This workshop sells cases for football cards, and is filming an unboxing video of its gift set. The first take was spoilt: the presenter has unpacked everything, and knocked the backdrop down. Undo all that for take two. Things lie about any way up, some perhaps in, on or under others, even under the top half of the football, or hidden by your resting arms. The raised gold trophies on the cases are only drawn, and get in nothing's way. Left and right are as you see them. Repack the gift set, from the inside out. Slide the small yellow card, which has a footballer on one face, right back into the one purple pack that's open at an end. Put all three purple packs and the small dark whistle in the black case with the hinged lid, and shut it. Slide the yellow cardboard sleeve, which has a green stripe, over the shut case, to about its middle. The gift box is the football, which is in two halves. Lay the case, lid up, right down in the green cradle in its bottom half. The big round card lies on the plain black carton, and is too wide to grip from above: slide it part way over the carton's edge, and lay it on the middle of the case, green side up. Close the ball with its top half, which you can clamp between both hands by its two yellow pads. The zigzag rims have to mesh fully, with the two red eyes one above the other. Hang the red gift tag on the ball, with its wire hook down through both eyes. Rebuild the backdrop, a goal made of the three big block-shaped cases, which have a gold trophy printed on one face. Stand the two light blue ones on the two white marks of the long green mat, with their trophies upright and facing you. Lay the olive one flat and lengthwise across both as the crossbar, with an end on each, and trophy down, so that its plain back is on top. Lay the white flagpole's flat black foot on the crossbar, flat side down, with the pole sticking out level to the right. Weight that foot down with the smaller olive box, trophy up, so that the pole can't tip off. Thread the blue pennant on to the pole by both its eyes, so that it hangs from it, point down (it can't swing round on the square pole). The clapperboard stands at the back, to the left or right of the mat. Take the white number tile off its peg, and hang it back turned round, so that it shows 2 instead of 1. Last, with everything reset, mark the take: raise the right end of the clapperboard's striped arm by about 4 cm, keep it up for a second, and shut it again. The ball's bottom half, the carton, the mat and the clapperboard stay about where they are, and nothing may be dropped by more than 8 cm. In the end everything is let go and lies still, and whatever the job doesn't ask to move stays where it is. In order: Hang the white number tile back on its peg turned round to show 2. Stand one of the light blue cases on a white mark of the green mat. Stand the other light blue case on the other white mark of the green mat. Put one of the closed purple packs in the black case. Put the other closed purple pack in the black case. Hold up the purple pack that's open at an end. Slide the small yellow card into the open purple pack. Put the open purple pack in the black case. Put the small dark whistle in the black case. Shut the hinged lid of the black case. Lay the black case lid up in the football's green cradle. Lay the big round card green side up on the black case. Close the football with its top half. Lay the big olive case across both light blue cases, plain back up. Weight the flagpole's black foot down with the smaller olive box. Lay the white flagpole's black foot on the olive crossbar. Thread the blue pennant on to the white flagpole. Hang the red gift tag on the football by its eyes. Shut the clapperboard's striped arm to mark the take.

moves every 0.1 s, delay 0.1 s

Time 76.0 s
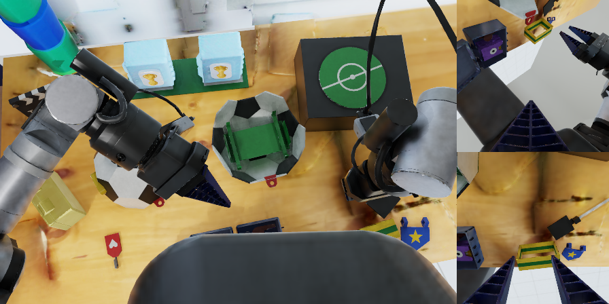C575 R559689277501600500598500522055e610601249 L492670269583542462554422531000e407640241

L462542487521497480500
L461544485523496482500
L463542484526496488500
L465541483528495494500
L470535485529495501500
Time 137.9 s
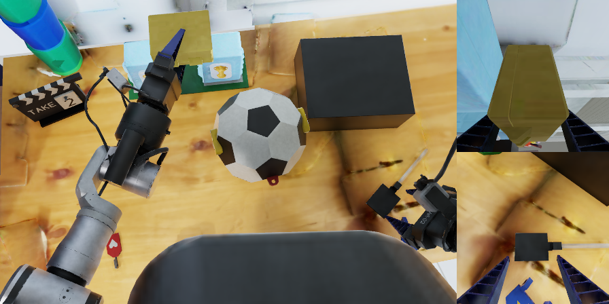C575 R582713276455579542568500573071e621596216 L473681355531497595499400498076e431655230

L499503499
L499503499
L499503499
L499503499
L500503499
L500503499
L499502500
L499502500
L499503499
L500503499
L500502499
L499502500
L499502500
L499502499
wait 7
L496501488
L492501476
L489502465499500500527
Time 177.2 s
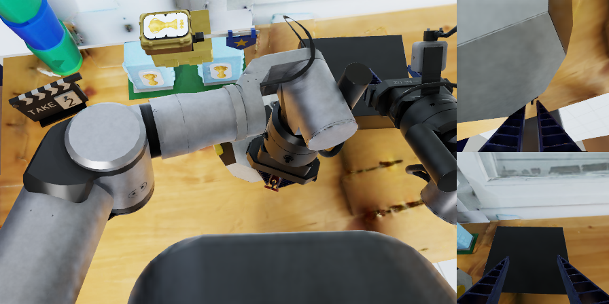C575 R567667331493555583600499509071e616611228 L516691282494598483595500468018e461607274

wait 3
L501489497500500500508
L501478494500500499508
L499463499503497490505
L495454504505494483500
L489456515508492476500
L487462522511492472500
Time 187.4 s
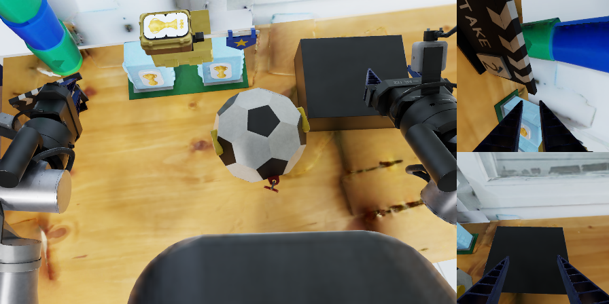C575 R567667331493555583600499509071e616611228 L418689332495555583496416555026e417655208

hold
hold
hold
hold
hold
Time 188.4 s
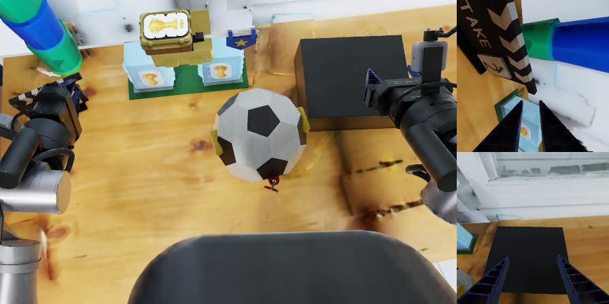C575 R567667331493555583600499509071e616611228 L418689333494555583496416555026e417655208

hold
hold
hold
hold
hold
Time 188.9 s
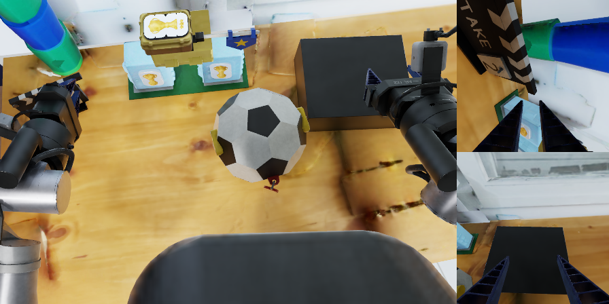C575 R567667331493555583600499509071e616611228 L418689333494555583496416555026e417655208

done
